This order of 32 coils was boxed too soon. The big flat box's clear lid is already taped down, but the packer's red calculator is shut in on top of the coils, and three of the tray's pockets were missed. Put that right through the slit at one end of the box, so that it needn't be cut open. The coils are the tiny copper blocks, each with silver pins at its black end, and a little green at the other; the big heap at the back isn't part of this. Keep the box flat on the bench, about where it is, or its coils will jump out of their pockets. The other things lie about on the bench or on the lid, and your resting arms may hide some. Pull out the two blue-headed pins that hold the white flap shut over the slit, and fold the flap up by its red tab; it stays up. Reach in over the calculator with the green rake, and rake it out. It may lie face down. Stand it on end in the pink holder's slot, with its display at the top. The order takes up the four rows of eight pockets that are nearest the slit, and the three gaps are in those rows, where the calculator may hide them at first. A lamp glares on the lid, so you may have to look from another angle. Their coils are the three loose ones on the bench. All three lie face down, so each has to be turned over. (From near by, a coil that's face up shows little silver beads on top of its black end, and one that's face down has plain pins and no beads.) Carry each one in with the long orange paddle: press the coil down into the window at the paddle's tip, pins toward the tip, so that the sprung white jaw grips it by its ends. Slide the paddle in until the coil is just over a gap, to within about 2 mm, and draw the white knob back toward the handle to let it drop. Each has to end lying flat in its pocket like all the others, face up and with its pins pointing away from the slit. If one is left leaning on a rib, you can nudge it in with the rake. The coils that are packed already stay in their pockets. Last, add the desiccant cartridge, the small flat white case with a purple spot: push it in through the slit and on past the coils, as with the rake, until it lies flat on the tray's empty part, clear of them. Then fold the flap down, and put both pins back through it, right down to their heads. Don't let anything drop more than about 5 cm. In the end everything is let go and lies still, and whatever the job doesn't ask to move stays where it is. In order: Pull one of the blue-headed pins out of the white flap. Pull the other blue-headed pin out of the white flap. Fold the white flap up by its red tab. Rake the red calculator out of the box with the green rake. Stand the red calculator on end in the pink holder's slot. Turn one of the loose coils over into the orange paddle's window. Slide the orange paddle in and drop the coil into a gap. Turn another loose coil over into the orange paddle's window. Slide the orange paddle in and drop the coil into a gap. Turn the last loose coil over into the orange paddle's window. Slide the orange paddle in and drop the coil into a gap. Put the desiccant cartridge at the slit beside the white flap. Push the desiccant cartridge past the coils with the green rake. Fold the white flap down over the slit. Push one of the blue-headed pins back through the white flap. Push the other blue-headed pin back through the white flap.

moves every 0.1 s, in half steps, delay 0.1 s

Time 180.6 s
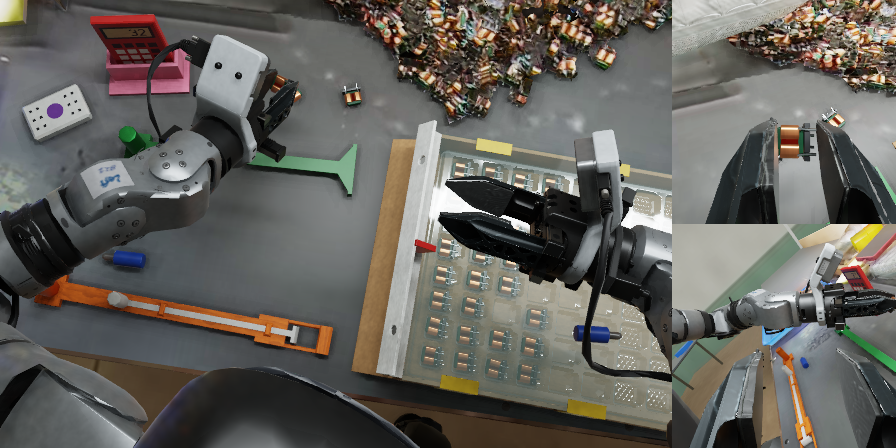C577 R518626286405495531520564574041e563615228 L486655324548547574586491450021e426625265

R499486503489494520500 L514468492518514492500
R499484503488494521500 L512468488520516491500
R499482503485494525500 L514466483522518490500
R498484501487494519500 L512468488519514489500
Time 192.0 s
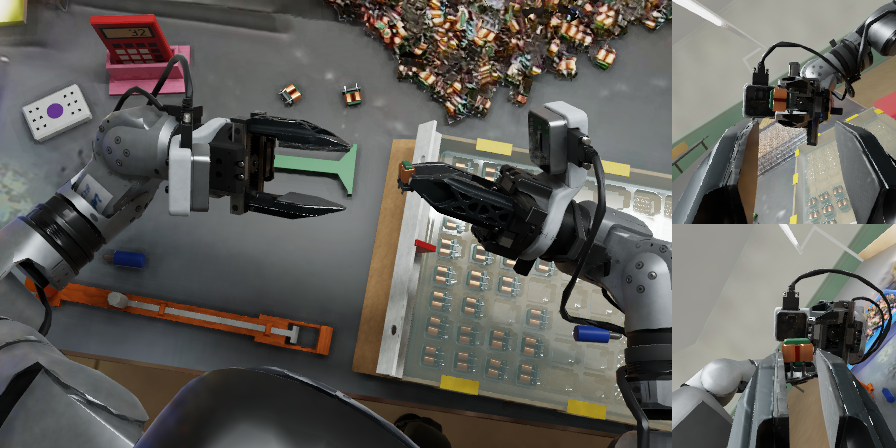C577 R510618288408470523488581558018e556620235 L500620288593473476493552415041e430630264

R494514501506496484490 L473512495498498514500
R492514501508494483490 L469514494499498516500
R493516499508494483490 L471512494499498516500
R493518499508494483490 L469512494499498516500
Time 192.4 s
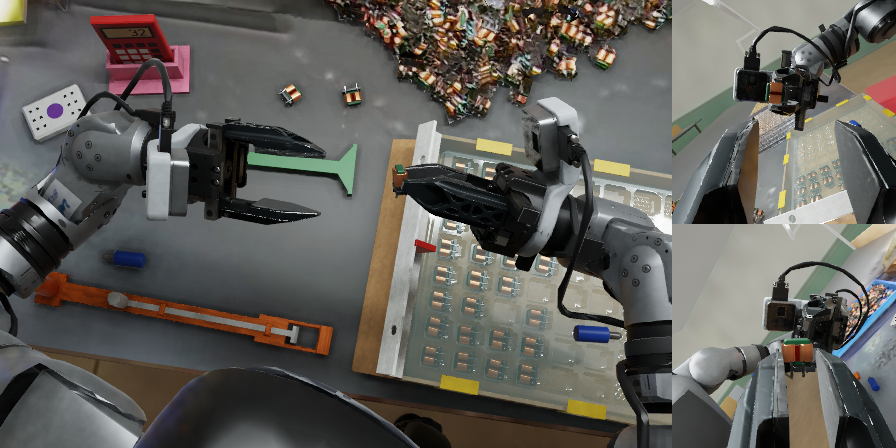C577 R509620288405476520493579560018e556619237 L495623288596481479490550414041e425626262

R493514499506494484490 L473512493500498513500
R494514501506496484490 L473512493500498513500e483486481
R494514501506494484490 L471512494500498513500e483484481
R494516501508494483490 L469514494499498516500
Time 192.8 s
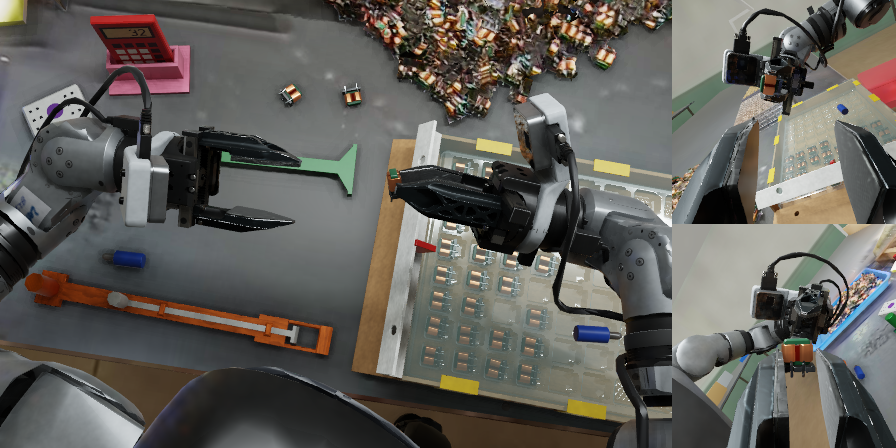C577 R508622288403483517498578563018e556618238 L490625287598489481488547413041e421622260

R494516501508494483490 L469514494499498516500
R493516499508494483490 L469512494499498516500
R493514499507496486490 L472510495500498513500
R494514501507496486490 L472510495500498513500
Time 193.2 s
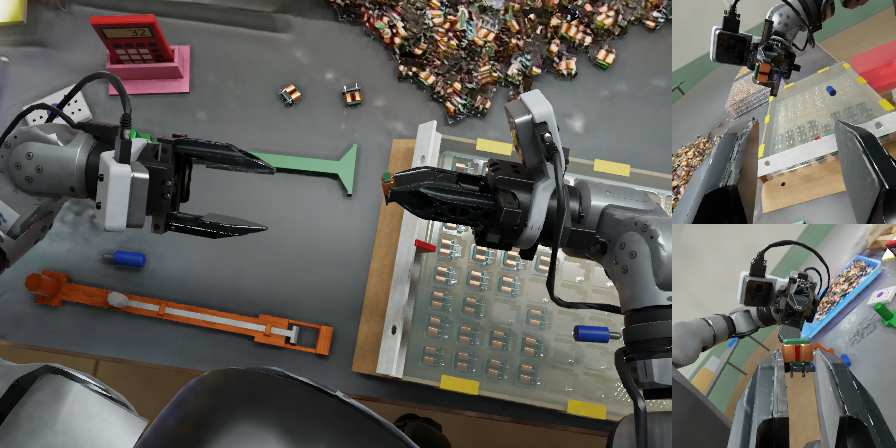C577 R507625288401491514502575566018e555616239 L485628286599499483485543411041e418618257

R493514499509494485490 L471512494500498513500
R491514500508494483490 L468514493500498515500
R493514499508494483490 L467514495500498515500
R493514499508494483490 L467514495499498518500
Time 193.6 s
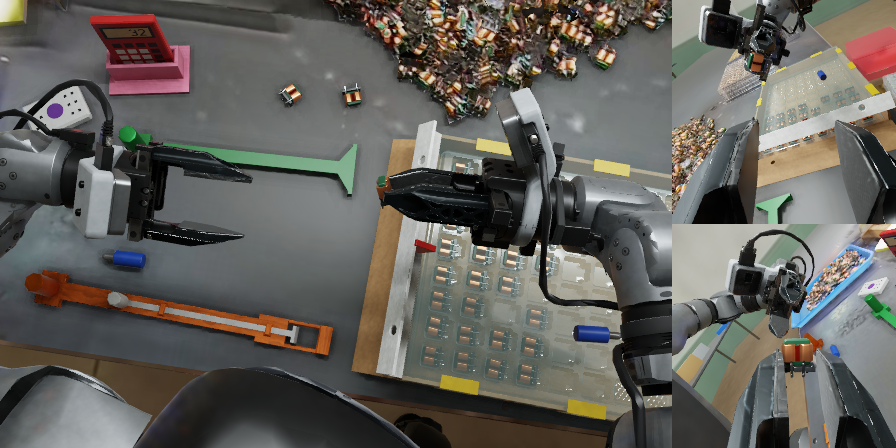C577 R507627288401498511506573569018e555616240 L480631285599507484483541410041e416613255

R494514501508494483490 L471514498500498515500
R492514501508494483490 L471514498500498515500
R492514501508494483490 L469514499499498516500
R494516501508494483490 L465516496498496519500
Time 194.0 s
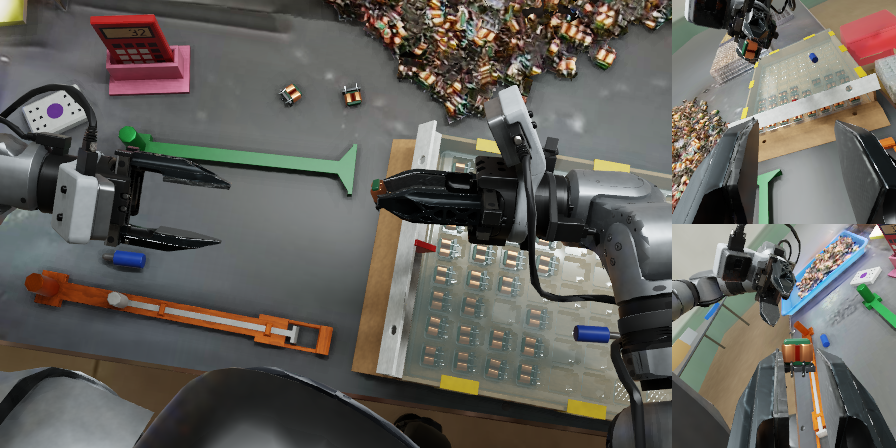C577 R506629288401506509510569571018e555615241 L475633284598515486481538410041e414610253

R494514501508494483490 L465516496499496518500
R491514500508494483490 L465516496499498518500
R493512499508494483490 L471514498500500515500
R493514499508494483490 L470516496499498516500e496492486
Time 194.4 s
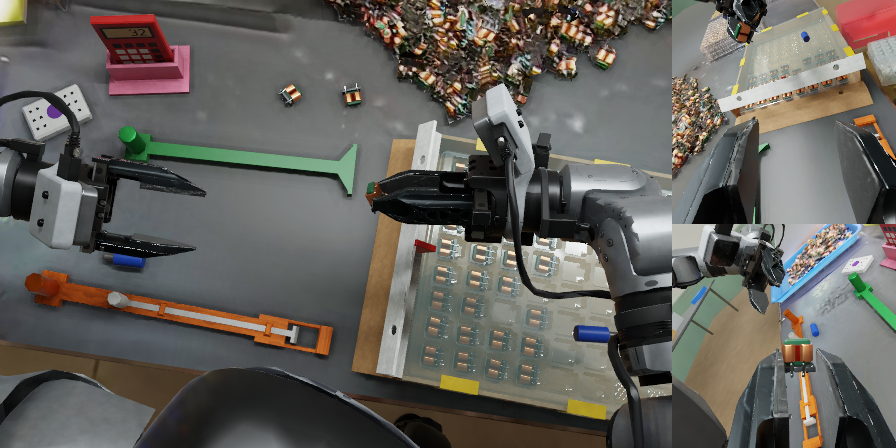C577 R505632288401514506514566574018e555614242 L470636283596524487479534408041e413606252

R494514501508494483490 L468516497499496516500e494492483
R495514502510494482490 L464520494498496519500
R494514501510494482490 L464522492497498521500
R494514501510494482490 L462522493497498521500
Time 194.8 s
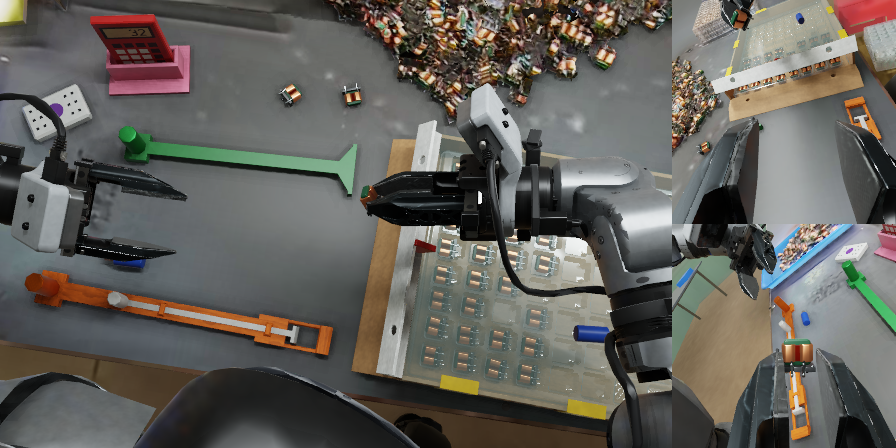C577 R504634288403522504517562577018e554613242 L465638283594532489479532408041e413604250

R494512501509494485490 L465520496498498519500
R495512502509494485490 L465520496498498519500
R494514501508494483490 L464520494498498519500
R494514501508494483490 L461522491497498521500
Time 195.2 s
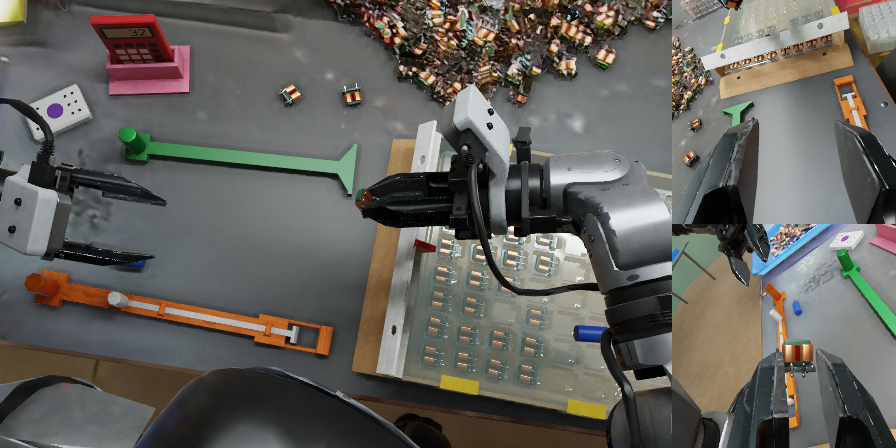C577 R503636288404529503520557580018e554612243 L461640282591540490477528407041e412602248

R495514502508494483490 L462522493497496521500
R495514502510494482490 L459522492497496521500
R496512502508494483490 L464520494498496519500
R496512502508494483490 L464520492496498520500
